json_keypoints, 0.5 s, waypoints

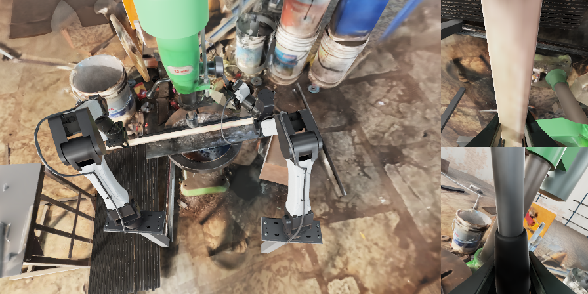R 507 -30 175, 64 76 7, 67 -60 43, 27. L 307 386 18, 3 -18 -98, 96 28 -3, 19. Camera -172 -37 901, 48 3 -88, 6 -100 0
{"right": {"points": [429.5, -122.0, 166.1, 490.7, -16.1, 164.7, 522.3, -44.7, 185.3]}, "left": {"points": [304.3, 407.7, 136.4, 325.9, 391.2, 17.9, 288.8, 380.5, 18.9]}}

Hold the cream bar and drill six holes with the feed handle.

{"right": {"points": [385.8, -129.0, 169.1, 457.3, -32.8, 157.7, 471.9, -45.0, 163.9]}, "left": {"points": [304.3, 407.8, 136.3, 317.0, 388.6, 18.1, 297.8, 383.1, 18.7]}}
